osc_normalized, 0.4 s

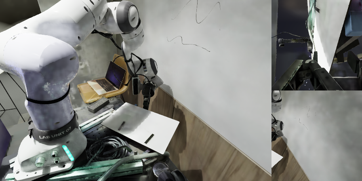R 382 98 57, -61 -77 -20, 10 18 -98, 57. Camera 76 -414 499, 39 78 -49, 90 -44 0

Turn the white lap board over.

[-0.083, -0.106, -0.017, -0.136, 0.110, 0.003, -0.27]
